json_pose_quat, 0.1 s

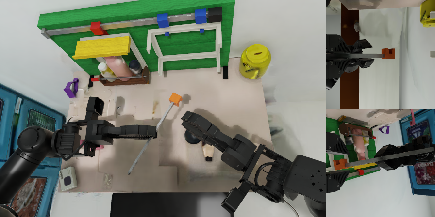R 310 -145 259, 57 82 1, 14 -11 98, 32. L 277 -51 265, 0 -100 0, 1 0 100, 10. Camera 150 -205 829, 32 21 -93, 3 -98 -21
{"right": {"position": [0.310, -0.145, 0.259], "rotation": [0.152, 0.270, 0.650, 0.694], "gripper": 0.032}, "left": {"position": [0.277, -0.051, 0.265], "rotation": [0.707, 0.707, 0.003, -0.002], "gripper": 0.010}}

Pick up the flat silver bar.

{"right": {"position": [0.315, -0.140, 0.263], "rotation": [0.182, 0.195, 0.681, 0.682], "gripper": 0.031}, "left": {"gripper": 0.000}}
